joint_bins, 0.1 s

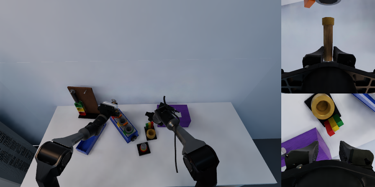R joints 21 104 -80 -5 50 49, 403 -156 148, 37 5 -93, 39 90 20, 39. L joints -19 110 -60 4 -33 -5, 503 100 189, 90 -37 -22, 38 93 -1, 20. Camera -60 -53 916, 67 -2 -74, -3 -100 0

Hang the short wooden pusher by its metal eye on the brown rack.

136 135 117 130 132 146 62 137 119 133 132 132 125 19
